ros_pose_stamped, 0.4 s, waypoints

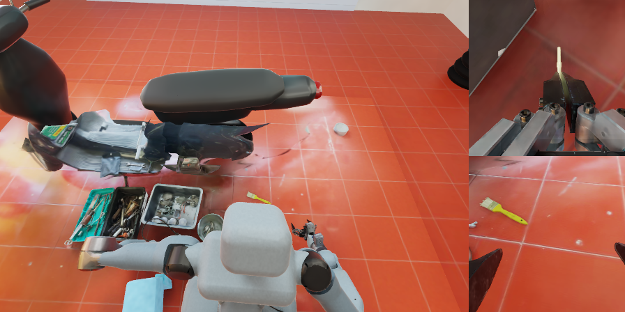R 303 -334 233, 78 22 -58, 27 -96 0, 101. L 168 394 70, 37 -26 -89, -77 -62 -14, 3. Camera -81 41 1512, 54 4 -84, 7 -100 1
right_pose: {position: {x: 0.3034, y: -0.3335, z: 0.2326}, orientation: {x: -0.882, y: -0.119, z: -0.453, w: 0.062}}
right_gripper: {position: 0.1014}
left_pose: {position: {x: 0.1680, y: 0.3939, z: 0.0696}, orientation: {x: 0.869, y: -0.437, z: 0.230, w: 0.034}}
left_gripper: {position: 0.0032}

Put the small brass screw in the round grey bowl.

left_pose: {position: {x: 0.1943, y: 0.2735, z: 0.1382}, orientation: {x: 0.880, y: -0.414, z: 0.231, w: 0.030}}
left_gripper: {position: 0.0000}
